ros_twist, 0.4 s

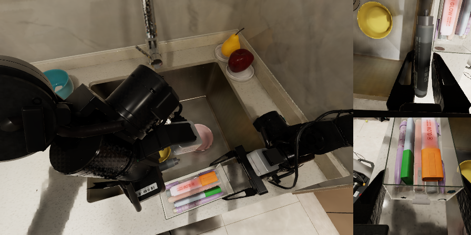R 286 -72 28, -29 89 -35, 95 31 0, 70. L 297 74 108, 9 -25 -96, -93 -36 1, 17. Camera 228 33 429, 50 0 -87, 0 -100 0

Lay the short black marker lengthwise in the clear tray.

right_twist: {linear: {x: 0.000, y: 0.000, z: 0.000}, angular: {x: 0.00, y: 0.00, z: 0.00}}
right_gripper: {position: 0.063}
left_twist: {linear: {x: -0.065, y: -0.158, z: -0.085}, angular: {x: 0.00, y: 0.00, z: -0.03}}
left_gripper: {position: 0.010}
